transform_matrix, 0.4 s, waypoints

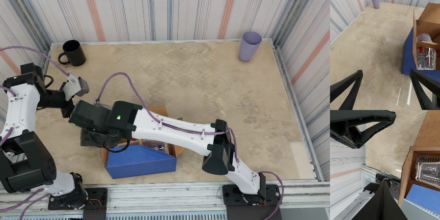R 139 222 219, 17 51 -84, 10 -86 -50, 0. L 286 256 206, 29 -71 -65, -93 -37 0, 91. Camera -169 -2 936, 50 0 -87, -2 -100 -1
right matrix: 0.980 0.101 0.172 0.139 -0.001 -0.860 0.509 0.222 0.199 -0.499 -0.843 0.219; gripper: 0.000
left matrix: 0.239 -0.927 0.288 0.286 -0.599 -0.374 -0.708 0.256 0.764 -0.004 -0.645 0.206; gripper: 0.091

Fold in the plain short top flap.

right matrix: 0.979 0.102 0.175 0.141 -0.007 -0.846 0.533 0.220 0.202 -0.523 -0.828 0.215
left matrix: 0.243 -0.927 0.287 0.286 -0.601 -0.376 -0.706 0.256 0.762 -0.001 -0.648 0.206
